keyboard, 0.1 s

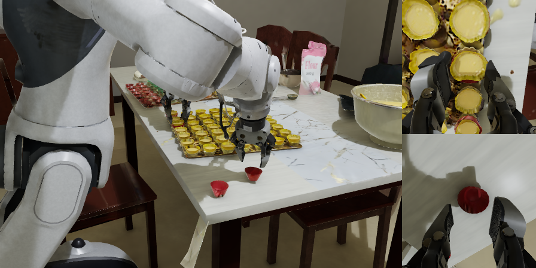R 126 394 824, 10 94 33, 95 1 -30, 45. L -78 410 1154, 10 94 -33, -96 0 -28, 36. Camera 450, 0 37 93, 100 0 0

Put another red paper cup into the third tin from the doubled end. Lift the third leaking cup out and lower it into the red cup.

R> x1 L> w1 z15
